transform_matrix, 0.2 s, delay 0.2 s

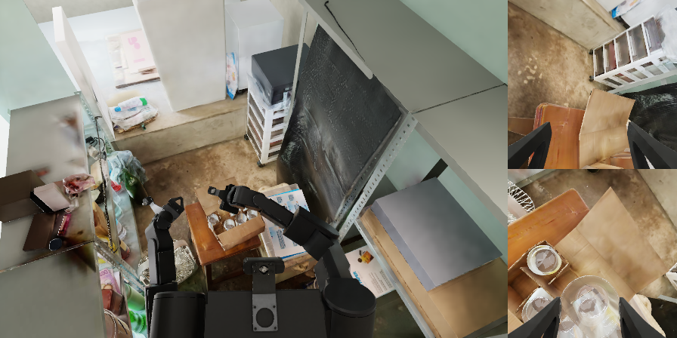R 477 118 165, 36 41 -84, 92 -29 26, 49. L 478 319 144, 85 -23 -48, 22 -67 71, 66. Camera -110 39 1289, 55 -3 -84, -3 -100 2
right matrix: 0.140 0.921 0.363 0.477 0.863 -0.293 0.412 0.118 0.486 0.255 -0.836 0.165; gripper: 0.049
left matrix: 0.481 0.219 0.849 0.478 0.707 -0.669 -0.228 0.319 0.518 0.710 -0.477 0.144; gripper: 0.066

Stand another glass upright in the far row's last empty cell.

right matrix: 0.147 0.924 0.352 0.471 0.860 -0.295 0.416 0.125 0.488 0.241 -0.839 0.152; gripper: 0.038
left matrix: 0.482 0.220 0.848 0.478 0.707 -0.669 -0.228 0.320 0.518 0.709 -0.478 0.144
